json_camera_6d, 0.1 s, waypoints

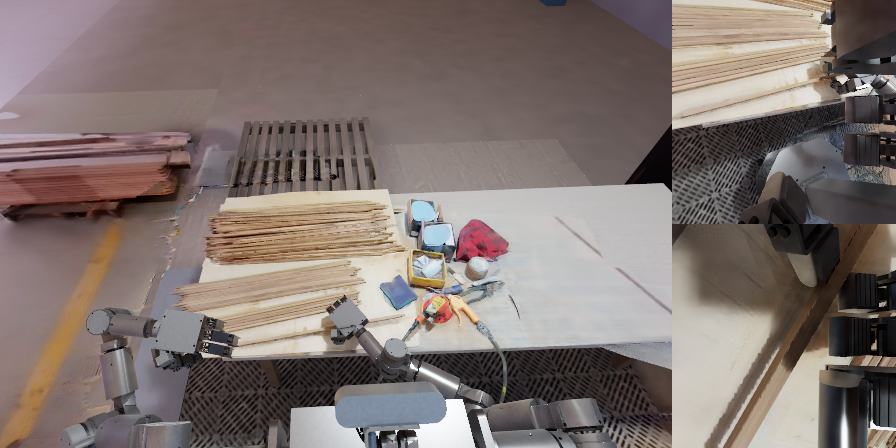R 20 370 1311, 2 60 80, 10 80 -59, 7, tips -60 -80 124, -61 -96 121, -33 -101 106, -5 -90 65. L -333 345 965, 10 65 76, 95 -29 13, 45, tips -57 82 129, -63 132 123, -41 159 128, -11 105 33. Camera 1239, -1 -67 -74
{"right": {"position": [0.020, 0.370, 1.311], "rotation": [0.995, -0.087, 0.045, 0.097, 0.799, -0.594], "gripper": 0.007, "thumb": [-0.060, -0.080, 0.124], "index": [-0.061, -0.096, 0.121], "middle": [-0.033, -0.101, 0.106], "ring": [-0.005, -0.090, 0.065]}, "left": {"position": [-0.333, 0.345, 0.965], "rotation": [-0.309, -0.704, 0.639, 0.946, -0.295, 0.132], "gripper": 0.045, "thumb": [-0.057, 0.082, 0.129], "index": [-0.063, 0.132, 0.123], "middle": [-0.041, 0.159, 0.128], "ring": [-0.011, 0.105, 0.033]}}

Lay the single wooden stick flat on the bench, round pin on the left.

{"right": {"position": [0.020, 0.374, 1.314], "rotation": [0.995, -0.089, 0.047, 0.099, 0.799, -0.593], "gripper": 0.006, "thumb": [-0.061, -0.080, 0.125], "index": [-0.060, -0.096, 0.120], "middle": [-0.033, -0.100, 0.106], "ring": [-0.005, -0.090, 0.064]}, "left": {"position": [-0.333, 0.345, 0.965], "rotation": [-0.303, -0.705, 0.641, 0.948, -0.290, 0.129], "gripper": 0.049, "thumb": [-0.057, 0.083, 0.128], "index": [-0.063, 0.132, 0.123], "middle": [-0.041, 0.159, 0.128], "ring": [-0.011, 0.105, 0.032]}}
